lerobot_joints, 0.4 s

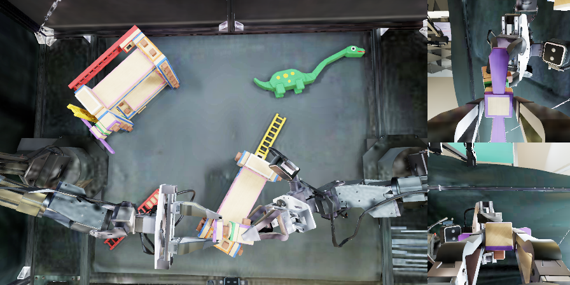R joints 10 -7 47 -8 -56 94, -116 -22 309, -30 92 24, 4 -24 97, 30. L joints -24 -15 43 -43 -36 -143, -109 32 318, -4 -100 0, 100 -4 1, 30. Camera -6 5 862, 10 6 -99, 0 -100 -6
{"right_j1.pos": 10.1, "right_j2.pos": -6.6, "right_j3.pos": 46.9, "right_j4.pos": -8.2, "right_j5.pos": -55.8, "right_j6.pos": 94.4, "right_grip.pos": 50, "left_j1.pos": -24.4, "left_j2.pos": -15.2, "left_j3.pos": 43.2, "left_j4.pos": -42.8, "left_j5.pos": -35.9, "left_j6.pos": -142.8, "left_grip.pos": 50}

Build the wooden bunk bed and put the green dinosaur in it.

{"right_j1.pos": 4.5, "right_j2.pos": -10.2, "right_j3.pos": 43.8, "right_j4.pos": -26.2, "right_j5.pos": -44.4, "right_j6.pos": 109.4, "right_grip.pos": 0, "left_j1.pos": -23.6, "left_j2.pos": -15.1, "left_j3.pos": 43.2, "left_j4.pos": -42.7, "left_j5.pos": -36.4, "left_j6.pos": -142.9, "left_grip.pos": 0}
